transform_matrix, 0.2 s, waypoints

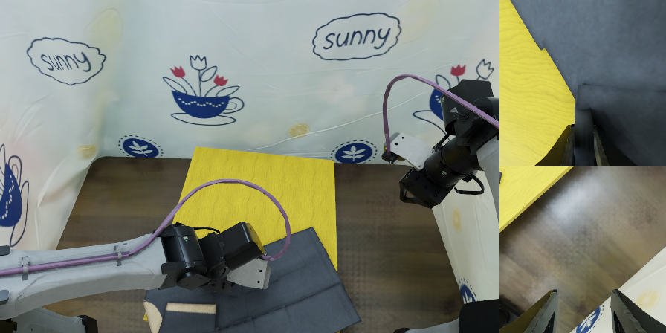R 274 -316 274, 21 8 -98, 71 -70 10, 36. L 181 36 128, 42 -17 -89, -88 16 -45, 11. Camera -82 -17 807, 60 2 -80, 4 -100 0
right matrix: 0.672 0.711 0.207 0.274 0.713 -0.697 0.076 -0.316 0.199 0.096 -0.975 0.274; gripper: 0.036
left matrix: -0.218 -0.881 0.419 0.181 -0.972 0.158 -0.173 0.036 0.086 -0.445 -0.891 0.128; gripper: 0.011

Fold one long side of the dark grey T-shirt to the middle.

right matrix: 0.674 0.708 0.212 0.273 0.711 -0.699 0.074 -0.317 0.201 0.101 -0.974 0.274
left matrix: -0.201 -0.843 0.500 0.195 -0.958 0.063 -0.279 0.011 0.204 -0.535 -0.820 0.149; gripper: 0.036
